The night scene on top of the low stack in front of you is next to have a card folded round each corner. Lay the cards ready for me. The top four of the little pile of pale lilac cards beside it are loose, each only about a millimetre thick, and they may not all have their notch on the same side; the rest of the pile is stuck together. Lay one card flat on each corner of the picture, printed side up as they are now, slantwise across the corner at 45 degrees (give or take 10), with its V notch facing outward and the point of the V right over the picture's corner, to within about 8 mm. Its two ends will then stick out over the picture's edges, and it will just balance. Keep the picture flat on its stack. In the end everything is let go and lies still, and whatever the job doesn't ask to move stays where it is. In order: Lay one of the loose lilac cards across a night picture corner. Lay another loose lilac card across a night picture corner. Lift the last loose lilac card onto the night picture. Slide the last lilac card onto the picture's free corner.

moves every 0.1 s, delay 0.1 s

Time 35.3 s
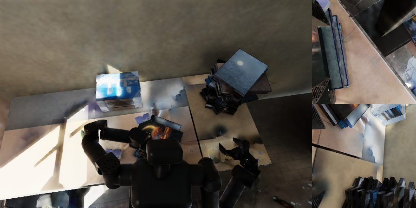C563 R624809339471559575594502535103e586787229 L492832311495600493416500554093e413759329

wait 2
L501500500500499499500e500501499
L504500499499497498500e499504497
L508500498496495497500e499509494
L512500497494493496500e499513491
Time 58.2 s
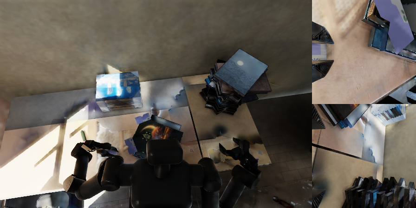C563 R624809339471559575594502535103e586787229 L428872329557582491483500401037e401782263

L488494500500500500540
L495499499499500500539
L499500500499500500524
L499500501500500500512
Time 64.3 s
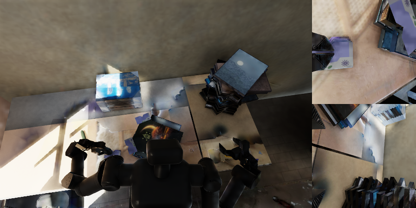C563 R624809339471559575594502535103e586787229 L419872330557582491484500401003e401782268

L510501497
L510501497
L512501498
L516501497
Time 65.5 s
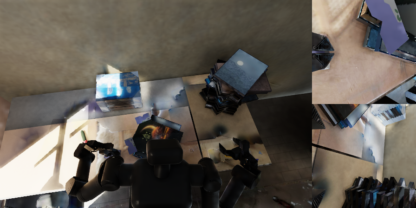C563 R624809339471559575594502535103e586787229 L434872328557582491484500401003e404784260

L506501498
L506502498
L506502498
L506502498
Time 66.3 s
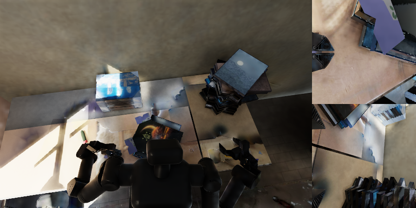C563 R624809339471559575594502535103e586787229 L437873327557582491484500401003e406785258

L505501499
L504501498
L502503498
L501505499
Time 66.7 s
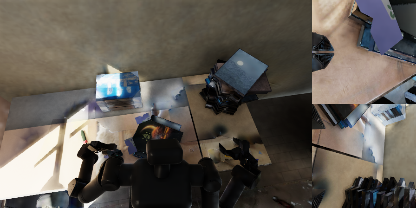C563 R624809339471559575594502535103e586787229 L439874327557582491484500401003e406785258

L501505499
L501504500
L500503500
hold
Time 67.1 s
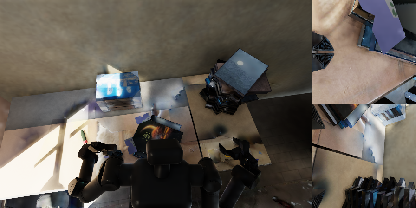C563 R624809339471559575594502535103e586787229 L439875326557582490484500401003e406785258

hold
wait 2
L499501500
L497501501
L496500501
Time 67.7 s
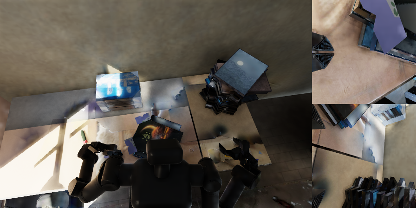C563 R624809339471559575594502535103e586787229 L439876326557582490484500401003e406785259

L495500501
L495500501
L496499501
L496499500
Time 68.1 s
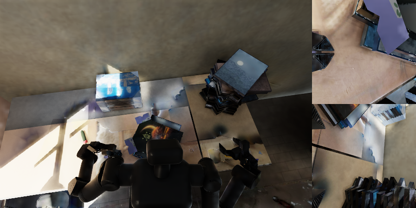C563 R624809339471559575594502535103e586787229 L437876327557582491484500401003e406785260

L495500500
L495500500
L495500501
L494500500
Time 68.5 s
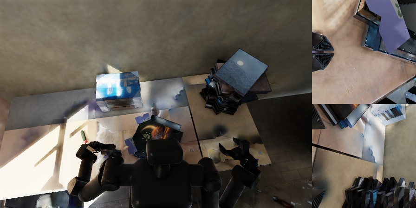C563 R624809339471559575594502535103e586787229 L436876327557582491484500401003e406785260

L495500500
L497500500
L498500500
hold
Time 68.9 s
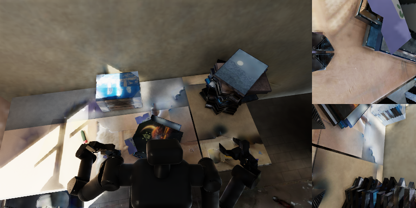C563 R624809339471559575594502535103e586787229 L435876327557582491484500401003e405785261

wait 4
L497500500
L494500501
L492500501
L492500501
L495497500
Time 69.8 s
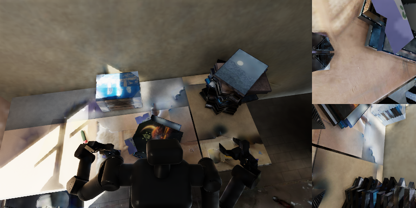C563 R624809339471559575594502535103e586787229 L433876327557582491484500401003e405785262

L498495500
L494492501500500500540
L488490501500500500540
L483489502501500500540
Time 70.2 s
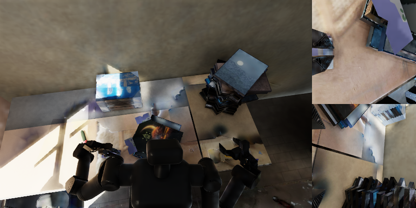C563 R624809339471559575594502535103e586787229 L430873328557582491484500401022e404784262

L482489501500500500540
L489494500500500500540
L496498500500500500538
L501500500500500500524
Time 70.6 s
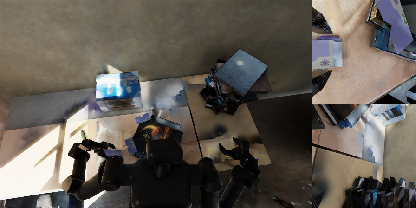C563 R624809339471559575594502535103e586787229 L425870329557582491484500401075e401782263

L501500500500500500512
hold
hold
hold
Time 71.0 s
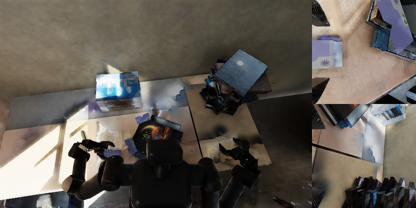C563 R624809339471559575594502535103e586787229 L425870329557582491484500401093e401782263

L498501501e500501502
L490504502500500501500e500502506
L479508504500499502500e500503513
L472510506501498502500e500504519
L469511507e501504524
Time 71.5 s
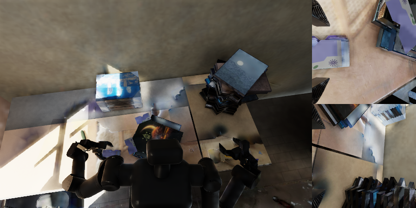C563 R624809339471559575594502535103e586787229 L419872329555583491484500401093e401782266

L469510506500498501500e501504527
L471508506500497500500e501502528
L477505504500497499500e501501527
L483503501e501500524
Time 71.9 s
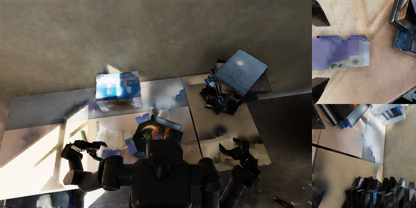C563 R624809339471559575594502535103e586787229 L407876330555583492486500401093e402783276

L490502501501498498500e501499521
L494501501501498498500e500498518
L497500502e500499511
L500499502e500499505
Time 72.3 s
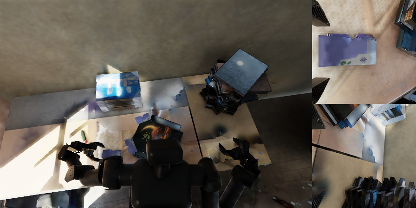C563 R624809339471559575594502535103e586787229 L403877330557582493488500401093e402783283

hold
hold
hold
hold
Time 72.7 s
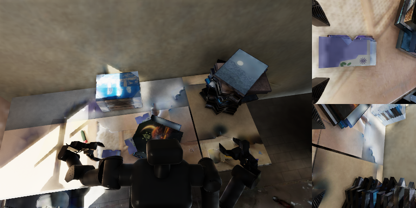C563 R624809339471559575594502535103e586787229 L403877330557582494489500401093e403783284

hold
L500503500499500499488
L500505500500500499488
L499502504500499500466e500498508
L499499503500500501472
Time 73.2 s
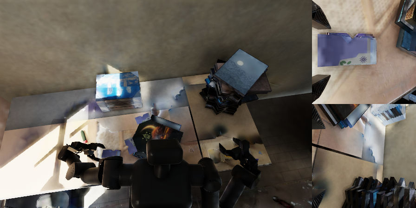C563 R624809339471559575594502535103e586787229 L404879329558582493489500401081e403783287

L499499501500500500481
L500501498500500500494
L499501500500500500495
L499500500500500500495
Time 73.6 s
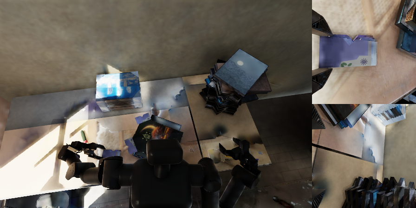C563 R624809339471559575594502535103e586787229 L404878330557582494489500401063e403782287

L499500500500500500495e500501498
L499494500500500501505
L499487500e499503471
L506478495
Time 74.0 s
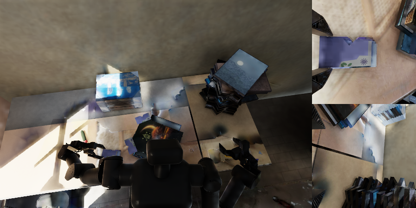C563 R624809339471559575594502535103e586787229 L403876331557582494489500401063e402783284

L512473493
L519461491
L523452490e487477448
L525448490e483468454
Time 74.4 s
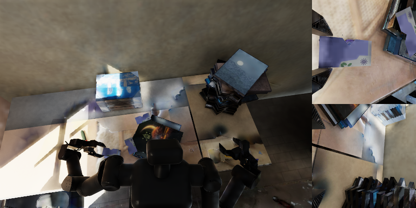C563 R624809339471559575594502535103e586787229 L409862331557582495491501400063e401781266

L523450486498503501500
L524449489
L524448493e490471474
L514470495e491477485
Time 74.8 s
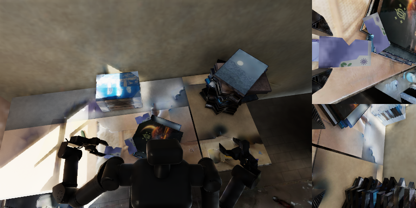C563 R624809339471559575594502535103e586787229 L418840329558582494490500401063e396772252

L503494494
L500502497
hold
hold
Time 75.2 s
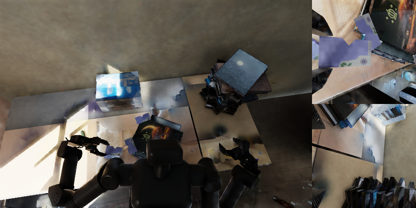C563 R624809339471559575594502535103e586787229 L421835327557582493489500401063e394767249

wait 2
L502501502e501502501
L509504505500499499500e502505503
L518507509499499497500e503510506
L528509513499500496500e505514511
L537510518499500496500e507518515
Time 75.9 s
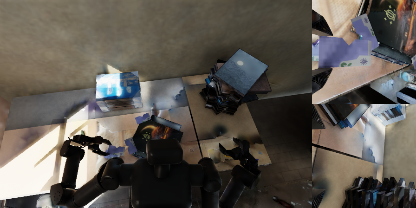C563 R624809339471559575594502535103e586787229 L425837329559581492490498401063e395770251

L546510521499500495500e509521519
L553509524499501495500e510523523
L558507527499502495500e511524529
L563504528500504496500e512523533
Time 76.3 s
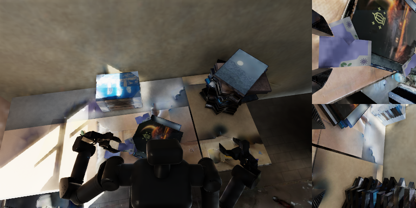C563 R624809339471559575594502535103e586787229 L444843335563577489490495401063e399777258

L565501528500505497500e513521536
L566497527501505498500e513519539
L564493526502506499500e514516540
L562491522502507500500e514513541
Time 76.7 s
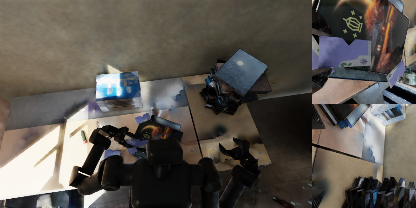C563 R624809339471559575594502535103e586787229 L470845344565575485484493401063e404785271

L558490519503507502500e513509541
L553489516504507503500e512506539
L546489513504506503500e512503536
L539490511505506504500e510501533
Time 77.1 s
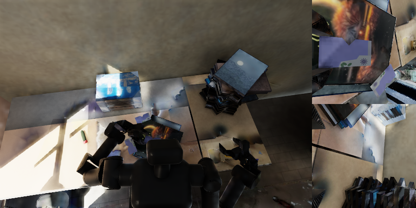C563 R624809339471559575594502535103e586787229 L492842349560577481476495403063e410789286

L531491508505505504500e509499529
L525492506504504503500e507498524
L517494505503503502500e505498518
L510495504502502501500e504499512
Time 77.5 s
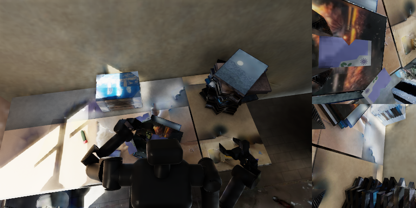C563 R624809339471559575594502535103e586787229 L503840351555581482471499404063e413789296

L504497502e502499506
L502498501
hold
hold
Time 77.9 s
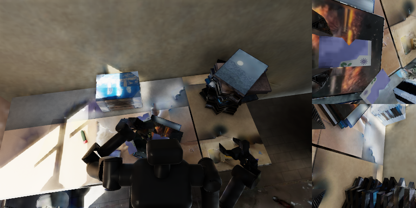C563 R624809339471559575594502535103e586788229 L505839351555582483470500405063e414788298

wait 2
R497501502e501500501
R490503508500498501500e503502504
R479505516500494501500e506504508
R468507524500492501500e509505513
R457509530500490502500e511506516
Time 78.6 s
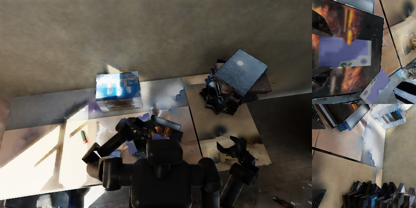C563 R619811343467559574592502539103e588788231 L505839352555582483470500405063e414788298

R446509532499487501500e513507519
R438510531499485501500e514507522
R430509529499484500500e513507523
R426511523499483499500e514506524
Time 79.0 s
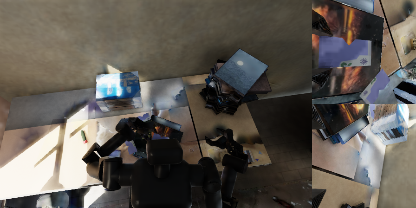C563 R598816356454560566584504554103e593791238 L505839352555582483470500405063e414788298

R421511517499482499500e514504525
R421514508498482498500e514503525
R423514500498482496500e514502525
R427515492498482495500e513501524
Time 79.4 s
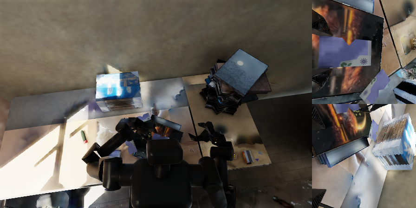C563 R568821363442563552569504572103e599792247 L505839352555582483470500405063e414788298

R432516485498482495500e513500523
R439518478498483494500e512499521
R448518474498485494500e512498519
R456518472498486494500e511497517
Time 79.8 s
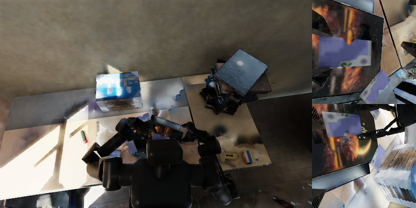C563 R542829358437569536551501586103e604792256 L505839352555582483470500405063e414788298

R466518472498487494500e509497515
R473515473498489495500e508497512
R480513477499492496500e507497509
R487509483500494497500e505497506
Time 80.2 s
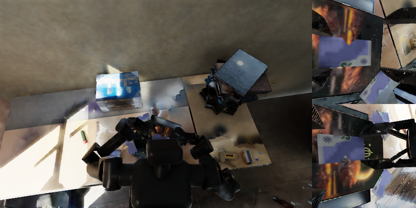C563 R528835348438575523536501593103e608791261 L505839352555582483470500405063e414788298

R493506489500496498500e503498504
R498502496e501500503
hold
hold
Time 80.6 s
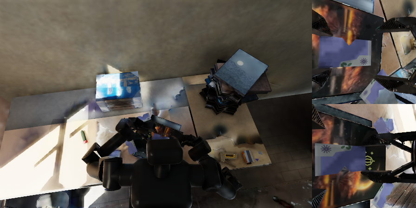C563 R526838344439576520532500595103e609790262 L505839352555582483470500405063e414788298

hold
hold
R501501501500500499479
R501503502500501500479
R500503501500501500482
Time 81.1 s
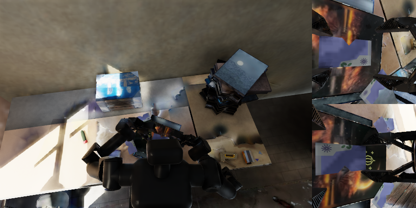C563 R526838345439577521532500595096e609790262 L505839352555582483470500405063e414788298

R500502500499500500467
R500501500499500500474
R500501500500500500481
R500501500500500500493
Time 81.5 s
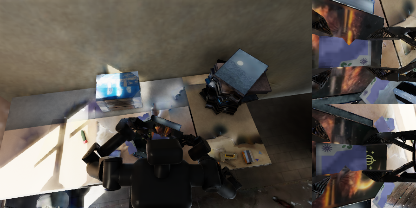C563 R526838345439577520532500595064e609790262 L505839352555582483470500405063e414788298

R500501500500500500495
R500500500500500500495
R500500500500500500495
R500500500500500500505
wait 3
L500500499500500500514
L500500499500500500514
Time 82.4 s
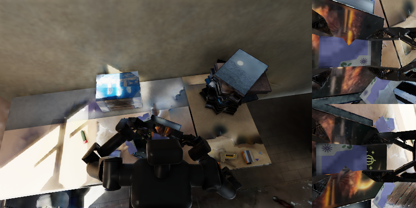C563 R526838345439577520532500595063e609790262 L505839352555582483470500405064e414788298

L500501500500500500511
L499502501
hold
hold
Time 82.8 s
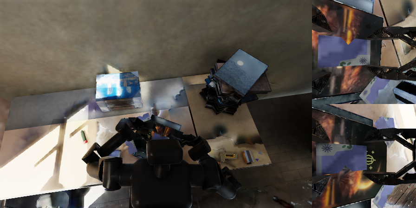C563 R526838345439577521532500595063e609790262 L505839351555582482470500405076e414788298

hold
hold
L488488504500500500517
L476475507500500500517
L469468512501500501513
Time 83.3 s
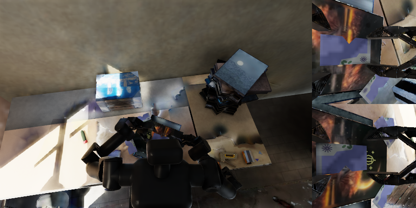C563 R526838345439577520532500595063e609790262 L503836352555581481469499405084e413787298

L468468512501500501505
L481480509
L493493505
hold
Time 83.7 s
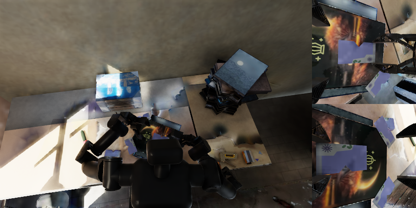C563 R526838345439577520532500595063e609790262 L493827356554582482470499405093e407783299

hold
R501500504501503501500e497502496
R506499515502512503500e490505486
R516500526502522505500e480508475
R532504531501531505500e473508465
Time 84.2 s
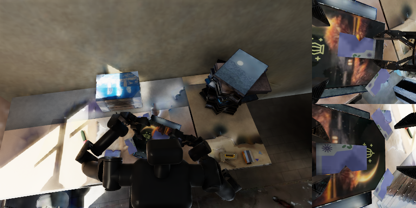C563 R528838349440575529543499590063e606791258 L493827355554582482470499405093e407783299

R550511527500536503500e468505458
R565519516498538500500e467501456
R571524502496536498500e469496458
R564522492496529497500e475494465
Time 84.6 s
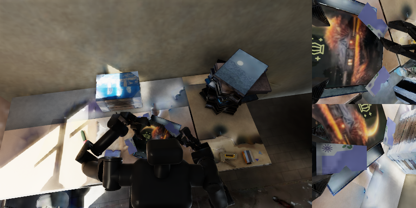C563 R550843359461573556581499558063e594793244 L493827355554582482469499405093e407783299

R543516489497518498500e484495477
R518507493498507499500e493497490
R504502498
hold
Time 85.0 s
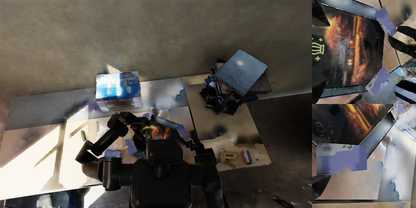C563 R564848355475576560592499540063e588792236 L493827355554582482469499405093e407783299

hold
hold
R500504500e498500499
R499512499e497500498
R499515498e498499497
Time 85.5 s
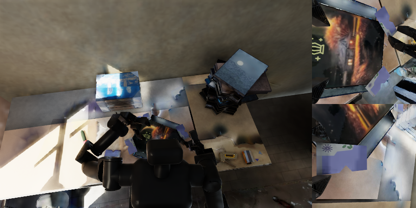C563 R564849356475576560592498539063e587792236 L493827355554582482469499405093e407783299

R499510497e499499498
R499504498
hold
hold
